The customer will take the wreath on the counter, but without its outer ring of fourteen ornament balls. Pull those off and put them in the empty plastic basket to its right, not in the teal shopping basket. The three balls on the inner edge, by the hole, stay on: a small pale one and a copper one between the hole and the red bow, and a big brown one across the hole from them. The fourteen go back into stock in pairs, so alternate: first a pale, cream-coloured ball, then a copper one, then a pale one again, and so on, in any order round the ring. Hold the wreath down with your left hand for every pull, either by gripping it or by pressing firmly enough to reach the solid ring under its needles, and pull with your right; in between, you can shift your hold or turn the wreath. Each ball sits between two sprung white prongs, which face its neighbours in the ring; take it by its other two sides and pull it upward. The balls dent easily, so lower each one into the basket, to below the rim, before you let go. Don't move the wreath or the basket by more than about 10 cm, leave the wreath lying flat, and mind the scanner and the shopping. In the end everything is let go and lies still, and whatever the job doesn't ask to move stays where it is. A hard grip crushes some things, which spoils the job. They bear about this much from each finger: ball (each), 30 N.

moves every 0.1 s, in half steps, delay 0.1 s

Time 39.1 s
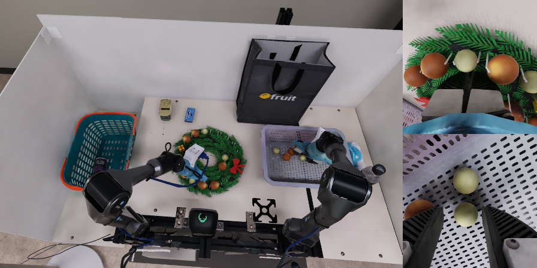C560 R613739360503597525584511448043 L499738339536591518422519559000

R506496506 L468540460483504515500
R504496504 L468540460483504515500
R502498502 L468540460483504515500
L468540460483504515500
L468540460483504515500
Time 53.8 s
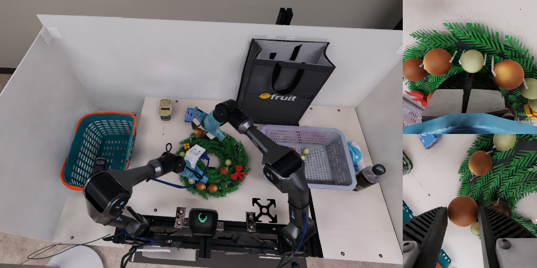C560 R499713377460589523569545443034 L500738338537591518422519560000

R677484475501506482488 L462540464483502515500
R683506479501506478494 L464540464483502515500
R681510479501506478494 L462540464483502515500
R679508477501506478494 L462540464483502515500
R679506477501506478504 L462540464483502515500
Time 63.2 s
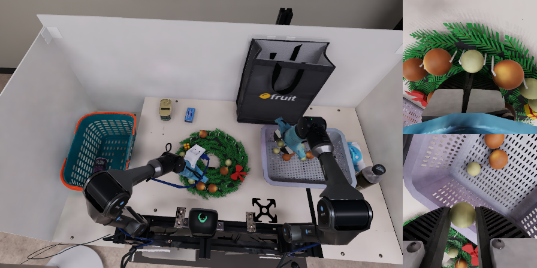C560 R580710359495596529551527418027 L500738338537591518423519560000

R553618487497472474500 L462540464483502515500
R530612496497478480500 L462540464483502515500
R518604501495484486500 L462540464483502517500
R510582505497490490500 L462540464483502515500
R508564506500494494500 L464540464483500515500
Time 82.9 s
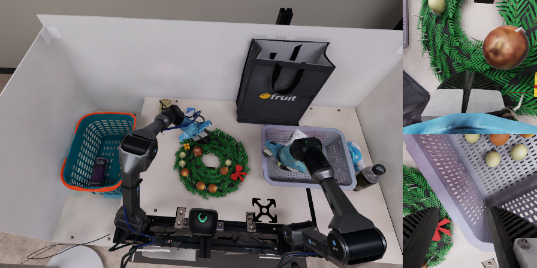C560 R567711341490596527577525442056 L510738379559580496420558485000

R333504445460550548500 L467594476489502519500
R333510445458548546500 L467594476489502519500
R335522446458546540500 L467594476489502519500
R335530452458546536500 L467594474489502519500
R354552457455544518500 L467594474489502519500
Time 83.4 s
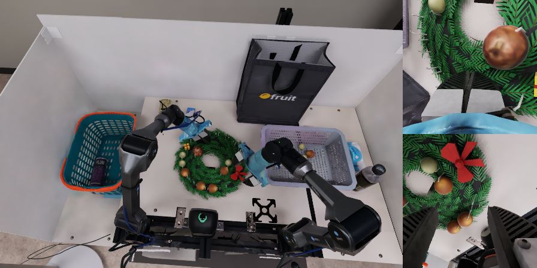C560 R534715330467594508544523413056 L510738379559580496420558485000

R374572460450542501500 L467594474489502519500
R410582471459530490500 L467594476489502519500
R437582483473520487500 L467594476489502519500
R459564490488510493500 L467594474489502519500
R470548496496504496500 L467594474489502519500
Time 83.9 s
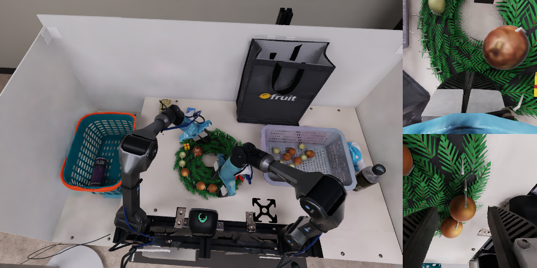C560 R515730323468594490523497403056 L510738379559580496420558485000

R480524497 L467594474489502519500
R490510495 L467594476489502519500
R496502492 L467594476489502519500
R498500492 L467594476489502519500
R499500490 L467594474489502519500
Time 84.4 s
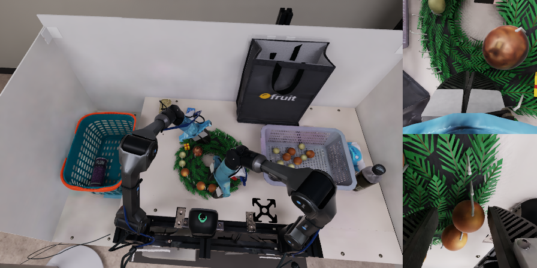C560 R511736324469595490521497402056 L510738379559580496420558485000

R500500492 L467594474489502519500
R500500494 L467594474489502519500
R500500496 L467594476489502519500
L467594476489502519500
L467594476489502519500
L467594474489502519500
R504502496500500500494 L467594474489502519500
R506502494500500500494 L467594474489502519500
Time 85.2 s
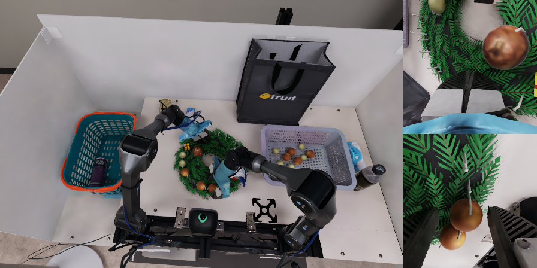C560 R511736323469595490521496402055 L510738379559580496420558485000

R504500496500500500488 L467594476489502519500
R500496500500500502488 L467594476489502519500
R498486504502500502488 L467594474489502519500
R498480504502500502488 L467594474489502519500
R500456502502500504488 L467594474489502519500
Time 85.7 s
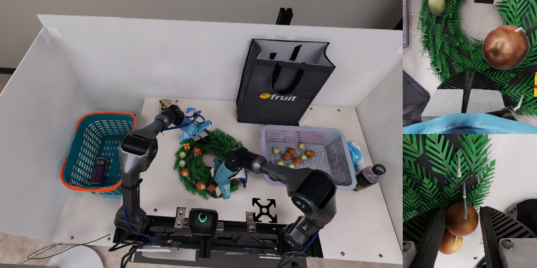C560 R511737322469595489521495402036 L510738379559580496420558485000

R500432502502498504488 L467594476489502519500
R502406502511494509494 L467594476489502519500
R500392508519492515494 L467594474489502519500
R531404516527488517494 L467594474489502519500
R555414527535486518504 L465594474489502519500
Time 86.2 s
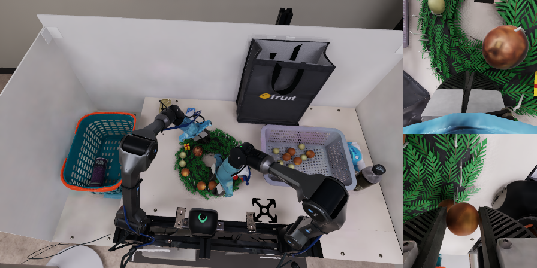C560 R511726321466593490522498403035 L510738379559580496420558485000

R600434539538480506500 L465594474489502519500
R632450541540476494500 L467594474489502519500
R650468544537474480500 L467594474489504519500
R661478546537472472500 L467594474489502519500
R665486546534470466500 L467594474489502519500
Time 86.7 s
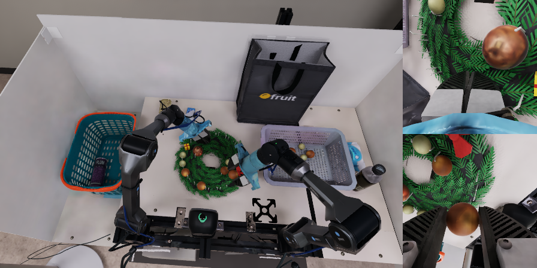C560 R532711329463592508535522409035 L510738379559580496420558485000

R666490543534468462500 L467594474489504519500
R664494544532468458500 L467594474489502519500
R666496543532468456500 L467594474489502519500
R666496543530468456500 L467594474489502519500
R667494545528466455500 L467594474489502519500
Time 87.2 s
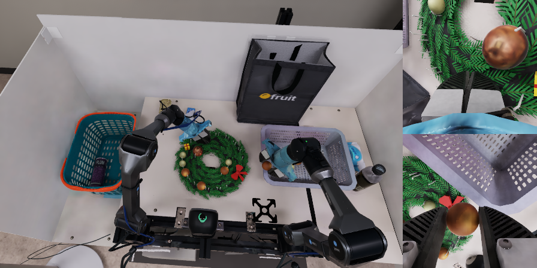C560 R565711337483596521558528423035 L510738379559580496420558485000

R667492549526466457500 L467594474489502519500
R667492551526466457500 L467594474489502519500
R667498551522466457500 L465594474489502519500
R665504552518466457500 L465594474489502519500
R651526546510468465500 L467594474489502519500
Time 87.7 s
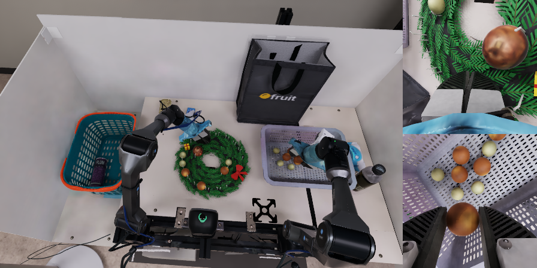C560 R594711345499595533577522439035 L510738379559580496420558485000

R639542545505470472500 L467594474489504519500
R602564539495474484500 L467594474489502519500
R574580532488476493500 L467594474489502519500
R545582524490482497500 L467594474489502519500
R529578519492486498500 L467594474489502519500
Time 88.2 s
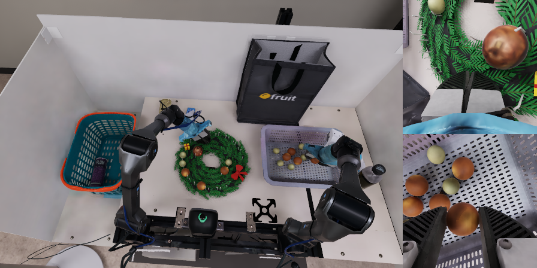C560 R618727350504596528589509456035 L510738379559580496420558485000

R521560515500492496500 L467594474489502519500
R514548509 L467594474489502519500
R514526507504498496517 L467594474489502519500
R514510507504500496517 L465594474489502519500
R514500509504500496511 L465594474489502519500
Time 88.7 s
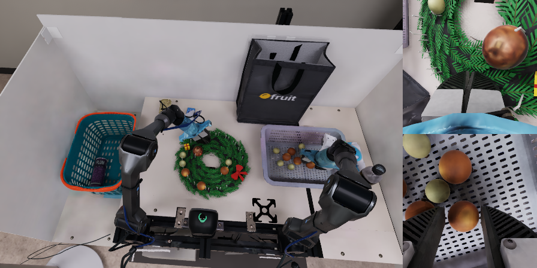C560 R619738351501597524591509460045 L510738379559580496420558485000

R512496507506500496500 L467594474489502519500
R512496507504500496500 L467594474489504519500
R512496507504500496500 L467594474489502519500
R510496505 L467594474489502519500
R508496504 L467594474489502519500
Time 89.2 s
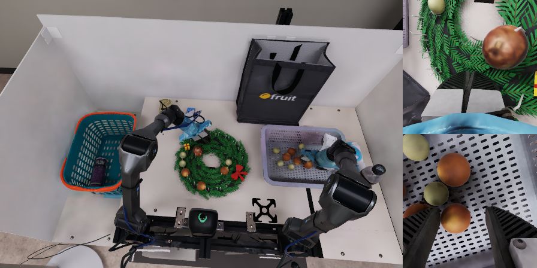C560 R620739351502597525591508460051 L510738379559580496420558485000

R506498502 L467594474489502519500
R504498502 L467594474489502519500
L467594474489502519500
L467594474489502519500
L467594474489502519500
R500476502 L467594474489502519500
R500454502 L467594474489502519500
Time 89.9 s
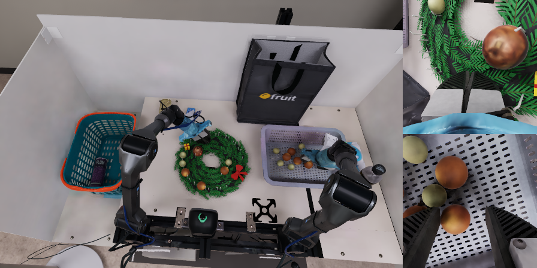C560 R621738352503597526591508460051 L510738379559580496420558485000

R494412500502498500500 L465594474489502519500
R488380497504494500500 L465594474489502519500
R459378490504492502500 L467594474489502519500
R431390484504490502500 L467594474489502519500
R387422476504488504500 L467594474489502519500
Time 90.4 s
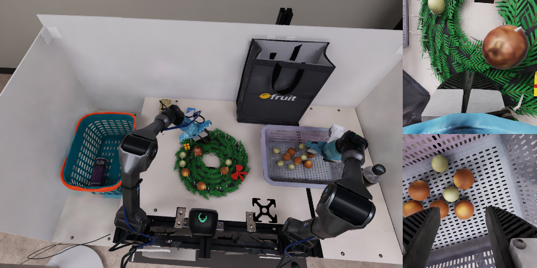C560 R619720353503595530593509464051 L510738379559580496420558485000

R356444473506486504500 L467594474489502519500
R338472470506486504500 L467594474489502519500
R332492465504486506500 L467594474489502519500
R334504465504486504500 L467594474489502519500
R338504468508486504500 L467594474489502519500
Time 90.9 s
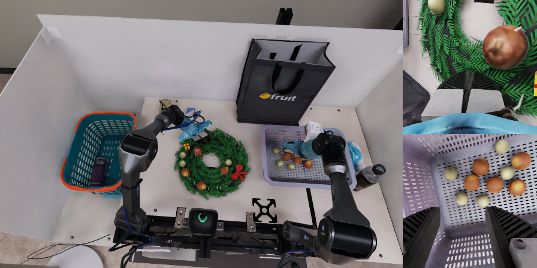C560 R588710349497594535596512476051 L510738379559580496420558485000

R342502472510486503500 L467594474489502519500
R344500474512488503500 L465594474489502519500
R343500476512488503500 L467594474489502519500
R343500476512488503500 L467594474489502519500
R341502478512486501500 L467594474489502519500
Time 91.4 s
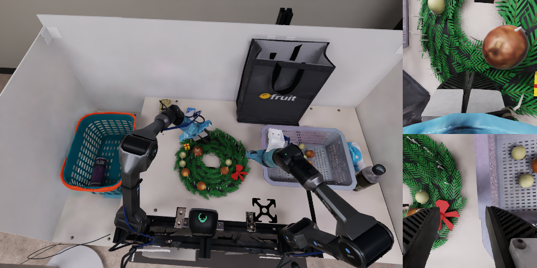C560 R557710344492591540598514489051 L510738379559580496420558485000

R337498482512486501500 L467594474489502519500
R335498486514486503500 L467594474489502519500
R333502487514486503500 L465594474489502519500
R333510491512486503500 L465594474489502519500
R333516495512486503500 L467594474489502519500
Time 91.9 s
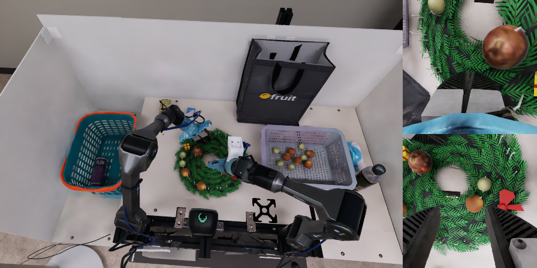C560 R520712339486588546599514503051 L510738379559580496420558485000

R338532504512486503500 L467594474489504519500
R343544514512486503500 L467594474489502519500
R367564531510486503500 L467594474489502519500
R390578544510488503500 L467594474489502519500
R426578548508492504500 L467594474489502519500
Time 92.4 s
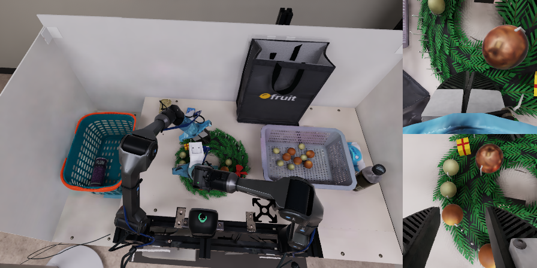C560 R491721341481585550598515513051 L510738379559580496420558485000

R453574553506496504500 L467594474489502519500
R474556547 L467594474489502519500
R482540539 L467594474489502519500
R487518525 L467594474489502519500
R491502512 L465594474489502519500
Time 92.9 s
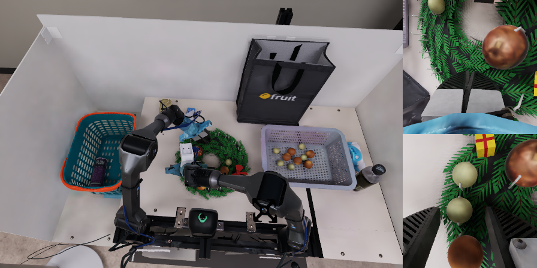C560 R481737349478583551597515518051 L510738379559580496420558485000

R494494506 L465594474489502519500
R496494504 L467594474489502519500
R498494504 L467594474489502519500
R498496502 L467594474489502519500
L467594474489502519500
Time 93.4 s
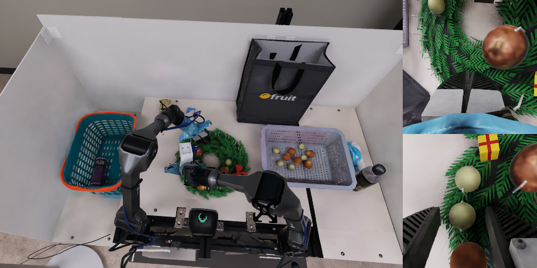C560 R480738350477583551597515518051 L510738379559580496420558485000

L467594474489502519500
L467594474489502519500
L465594474489502519500
R500498500500498498494 L465594474489502519500
R500496500500498498494 L467594474489502519500
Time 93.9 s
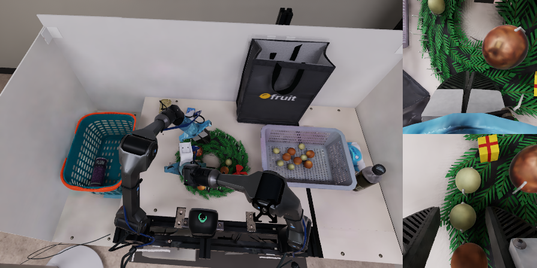C560 R480738351477583552597516518051 L510738379559580496420558485000

R500496500500498498488 L467594474489502519500
R504498500500500498488 L467594474489502519500
R504494498498502498488 L467594474489502519500
R506488498498502498488 L467594474489502519500
R504460498498500500488 L467594474489502519500
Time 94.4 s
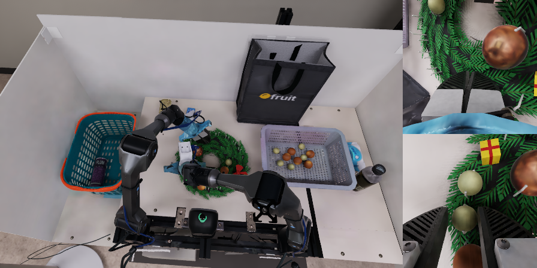C560 R479737351477582552597515519033 L510738379559580496420558485000

R500434498500500502488 L467594474489502519500
R500394498500500502488 L467594474489502519500
R500360500502500504494 L465594474489502519500
R528370495500500502494 L465594474489502519500
R556396491498498498494 L467594474489502519500
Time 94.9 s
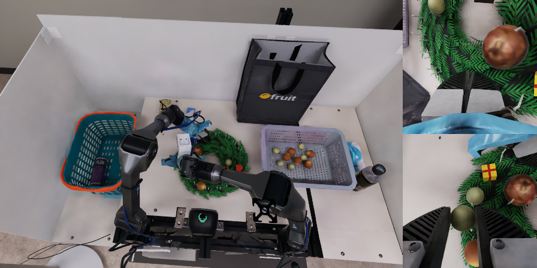C560 R479721352477582553597516518027 L510738379559580496420558485000

R602434489496498498504 L467594474489502519500
R638458493 L467594474489502519500
R666484493496502496500 L467594474489502519500
R668496491496500496500 L467594474489502519500
R666502489494496494500 L467594474489502519500
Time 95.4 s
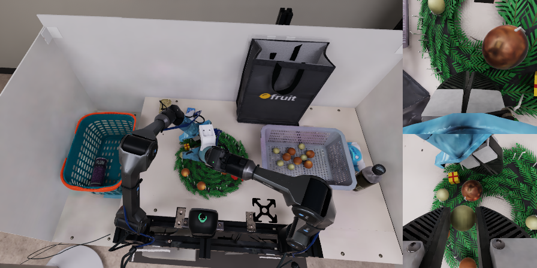C560 R503707351478583552597515517027 L510738379559580496420558485000

R666502489493494490500 L467594474489502519500
R664502490491494488500 L467594474489502519500
R664504488489492489500 L467594474489502519500
R665506485487492487500 L467594474489502519500
R667508481487492485500 L465594474489502519500
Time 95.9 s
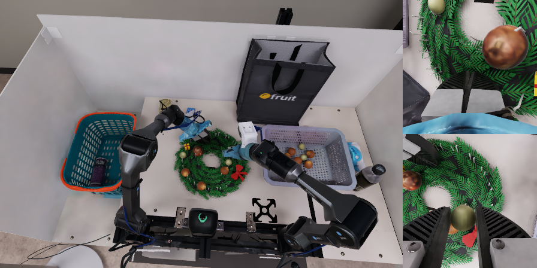C560 R538706351482586548598510518027 L510738379559580496420558485000

R665510479485490485500 L467594474489502519500
R663510480485490485500 L467594474489502519500
R659508480485490485500 L467594474489502519500
R659508480485490487500 L465594474489502519500
R657506482487490487500 L465594474489502519500
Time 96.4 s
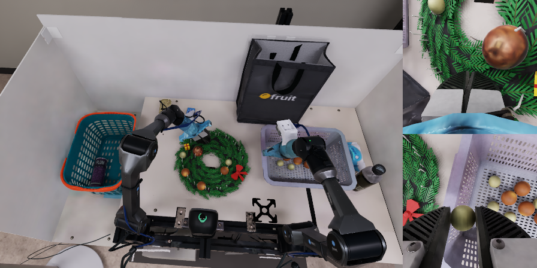C560 R575706350491592539598501520027 L510738379559580496420558485000

R656500488489488489500 L467594474489502519500
R652506492489488489500 L467594474489502519500
R650512494489490489500 L467594474489502519500
R630542495489492491500 L467594474489502519500
R610566496492492492500 L467594474489502519500
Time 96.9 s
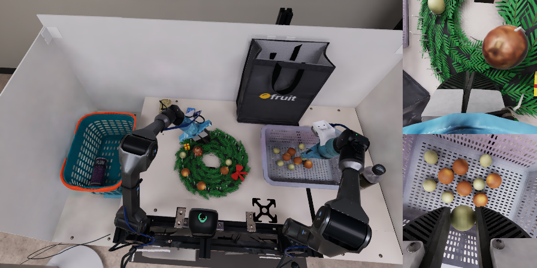C560 R609708348499595531597493524027 L510738379559580496420558485000

R574598498494492492500 L467594474489502519500
R548622502496494492500 L467594474489502519500
R522624501496496494500 L465594474489502519500
R508614500 L465594474489502519500
R504588500 L467594474489502519500
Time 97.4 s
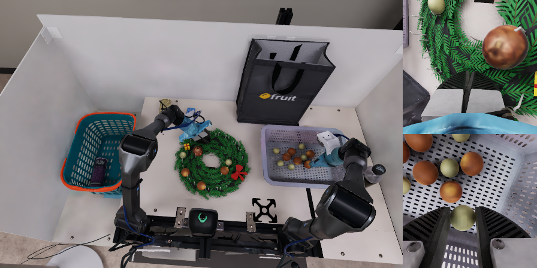C560 R623728347503597526595490528027 L510738379559580496420558485000

R500568502 L467594474489502519500
R496542502502500500517 L467594474489502519500
R494524502502500502517 L467594474489502519500
R492512500500500502511 L467594474489502519500
R490510499 L467594474489502519500
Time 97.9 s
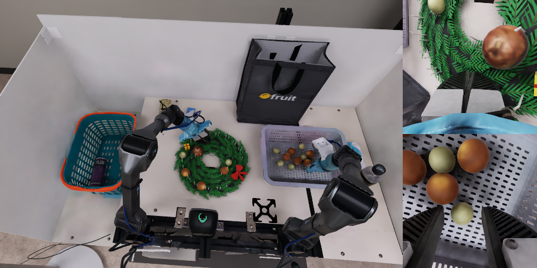C560 R624738347505596526595488529042 L510738379559580496420558485000

R490508499 L467594474489502519500
R492508496 L467594474489502519500
R492508498 L467594474489502519500
R494506498 L465594474489502519500
R496502500 L465594474489502519500
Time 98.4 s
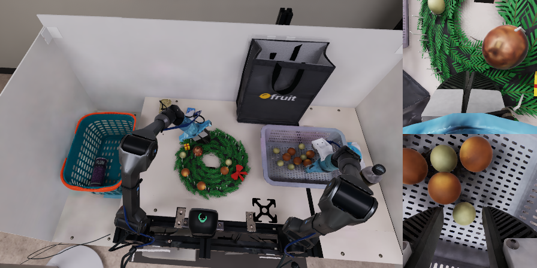C560 R623738346504597526595488529043 L510738379559580496420558485000

L467594474489502519500
L467594474489502519500
L467594474489502519500
R500478500502500500513 L467594474489502519500
R500456500502500500513 L467594474489502519500
R496414500506498498507 L467594474489502519500
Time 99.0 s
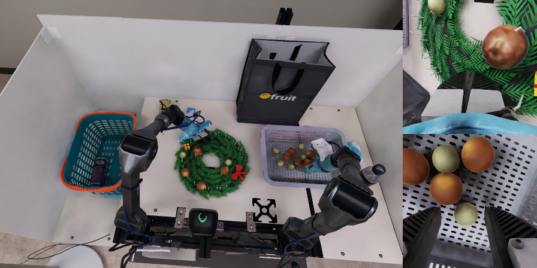C560 R623738346503597526595489529052 L510738379559580496420558485000

R494378502512494493500 L467594474489502519500
R472370495514492491500 L465594474489502519500
R447378489514490493500 L465594474489502519500
R405408479504486500500 L467594474489502519500
R375432474496484504500 L467594474489502519500
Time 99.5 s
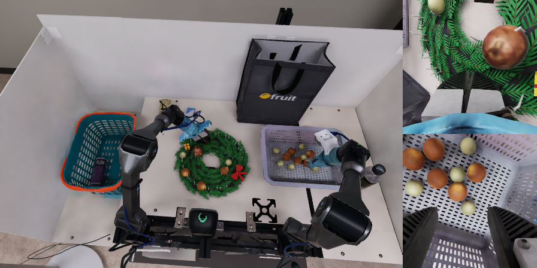C560 R616717347504594534593484533056 L510738379559580496420558485000

R354460469492484508500 L467594474489502519500
R348476466491484511500 L467594474489502519500
R346488464489486513500 L467594474489502519500
R346496462487486513500 L467594474489502519500
R348498462485484513500 L467594474489502519500
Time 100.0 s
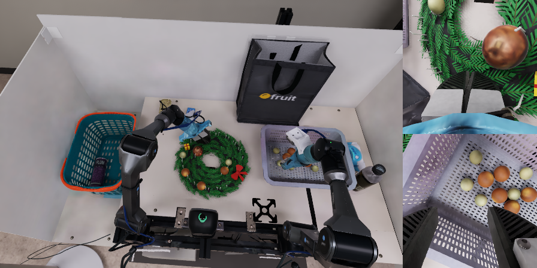C560 R584710342493595529588492546056 L510738379559580496420558485000

R350498462485484511500 L467594474489502519500
R348496466485484511500 L467594474489502519500
R348494472487484511500 L467594474489502519500
R346496474487484511500 L467594474489502519500
R346498474487484511500 L465594474489502519500
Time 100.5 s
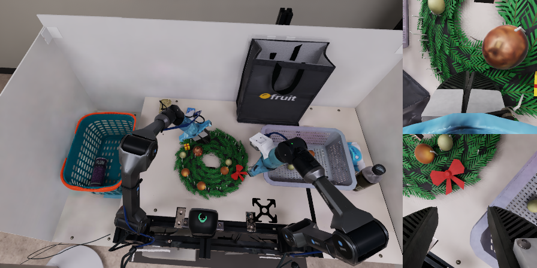C560 R551711334481597517580505559056 L510738379559580496420558485000

R343504476487484511500 L465594474489502519500
R341508476487484511500 L467594474489502519500
R343520480486486509500 L467594474489502519500
R345532480486486505500 L467594474489502519500
R371550483486490499500 L467594474489502519500
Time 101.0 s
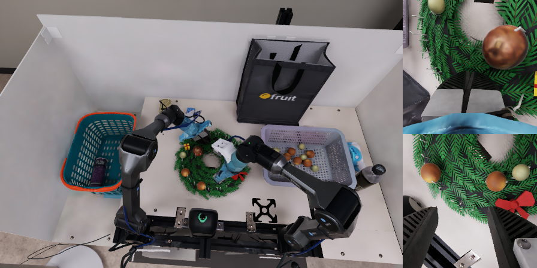C560 R522714329476597504572515567056 L510738379559580496420558485000

R393564485484492493500 L467594474489502519500
R431574492488494491500 L467594474489502519500
R458576496491496490500 L467594474489502519500
R476562499496500496500 L465594474489502519500
R480548503 L465594474489502519500
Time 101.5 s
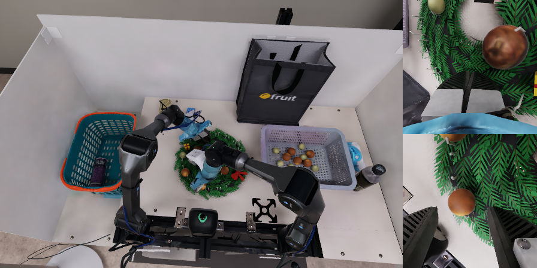C560 R503731324483598490569519570056 L510738379559580496420558485000

R486524503 L467594474489502519500
R494510502 L467594474489502519500
L467594474489502519500
L467594474489502519500
L467594474489502519500
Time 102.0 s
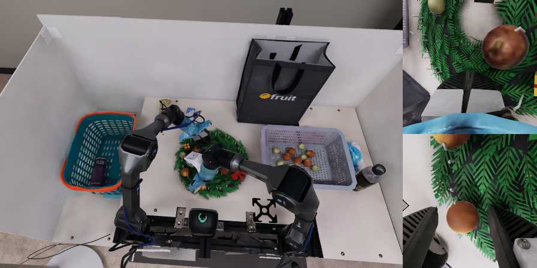C560 R501736324482598491569519570056 L510738379559580496420558485000

L467594474489502519500
L467594474489502519500
L467594474489502519500
R500498500500500500494 L467594474489502519500
R502498500500500500494 L465594474489502519500
R502498500500500500488 L465594474489502519500
R500496500500500500488 L467594474489502519500
R500490500500500500488 L467594474489502519500
R500484500500500500488 L467594474489502519500
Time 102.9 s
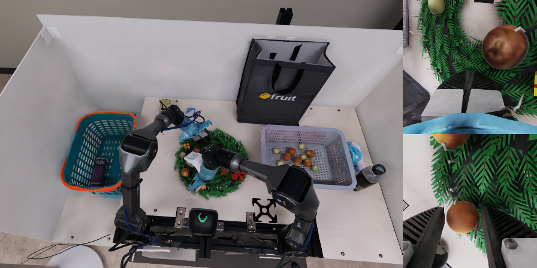C560 R501736324482598491569519570039 L510738379559580496420558485000

R500460500500500500488 L467594474489502519500
R500434502502500502488 L467594474489502519500
R500410502506502506494 L467594474489502519500
R500394504511504509494 L467594474489502519500
R532410506512506509494 L465594474489502519500
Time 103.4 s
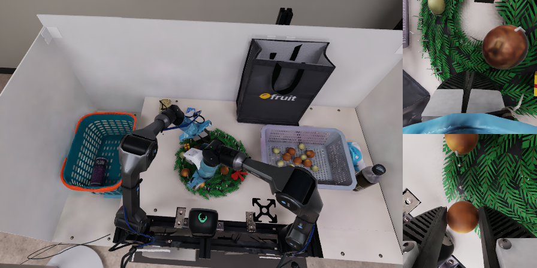C560 R499727325479598492569520569034 L510738379559580496420558485000

R557424511515508511504 L465594474489502519500
R597442521518514507500 L467594474489502519500
R630456531518518503500 L467594474489502519500
R648470536520522497500 L467594474489502519500
R656478538518522493500 L467594474489502519500
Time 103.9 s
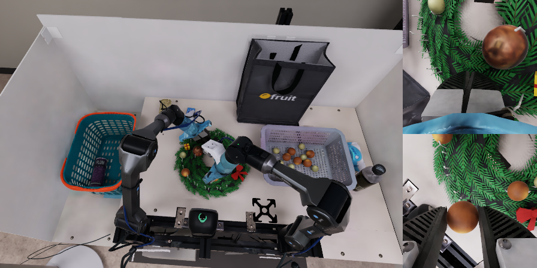C560 R515713327474596503575518564034 L510738379559580496420558485000

R658486538517522489500 L467594474489502519500
R660492538517522487500 L467594474489502519500
R662496532515524485500 L465594474489502519500
R664498530515524485500 L467594474489502519500
R664500528515524485500 L467594474489502519500
